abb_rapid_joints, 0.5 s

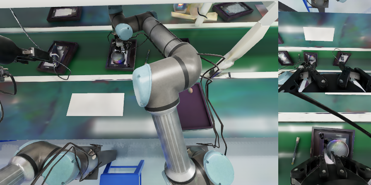R joints 111 -39 51 -102 -90 21, 712 113 77, 0 0 -100, -1 100 0, 28. L joints 73 -125 112 -102 -83 -16, 373 367 400, 44 1 -90, -2 100 0, 87. Camera 77 -11 753, 41 1 -91, -1 -100 -2
T_ROB_R: MoveAbsJ [110.8,-38.8,51.1,-102.5,-90.1,20.9], vmax, fine, tool0;
T_ROB_R: g_MoveTo 27.6;
T_ROB_L: MoveAbsJ [73.2,-125.5,112.4,-102.2,-82.6,-16.2], vmax, fine, tool0;
T_ROB_L: g_MoveTo 87.4;

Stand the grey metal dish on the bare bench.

T_ROB_R: MoveAbsJ [111.0,-38.1,52.7,-104.6,-90.1,21.1], vmax, fine, tool0;
T_ROB_R: g_MoveTo 27.8;
